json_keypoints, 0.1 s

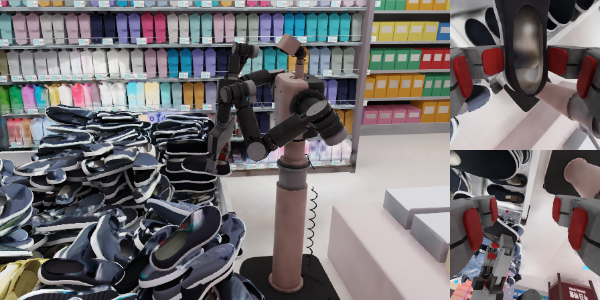R 321 -33 428, 11 31 -95, -98 -14 -16, 92. L 391 157 343, 4 -47 -88, -59 -72 36, 32. Camera 525 1774 1015, -10 -93 -34, -99 10 0
{"right": {"points": [307.9, -69.5, 541.7, 376.1, -25.1, 437.1, 266.3, -40.4, 419.3]}, "left": {"points": [385.9, 213.0, 448.6, 375.3, 137.6, 352.3, 406.1, 175.5, 333.4]}}

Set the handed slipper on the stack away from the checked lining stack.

{"right": {"points": [307.9, -69.5, 541.7, 375.9, -24.9, 437.2, 266.3, -40.4, 419.4]}, "left": {"points": [379.7, 201.9, 451.9, 376.7, 139.3, 349.0, 391.2, 154.4, 341.8]}}
